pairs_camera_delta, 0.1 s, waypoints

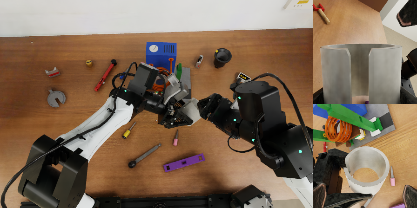R 150 18 556, -33 -22 92, 77 50 40, 76. L 98 34 635, 91 31 27, 2 61 -79, 65. Camera 787, 1 -37 -93

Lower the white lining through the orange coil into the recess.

R: position x=-5 y=-4 z=+23 rotation rx=-0.1 ry=+0.0 rz=+0.0 grip=-1 | L: position x=+0 y=+0 z=+0 rotation rx=+0.2 ry=-0.1 rz=+0.1 grip=-40
